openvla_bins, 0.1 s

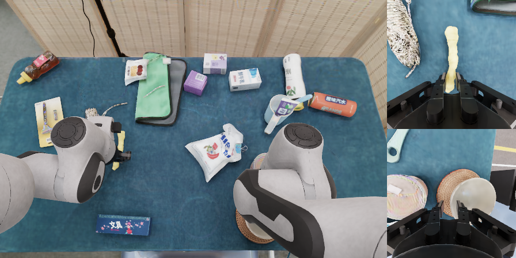R 205 195 743, 0 57 82, 0 82 -57, 28. L -250 98 820, 0 28 96, 100 2 -1, 19. Camera 834, 0 -37 -93

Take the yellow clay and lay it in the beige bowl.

128 123 120 128 127 129 83 131 127 109 128 130 132 0
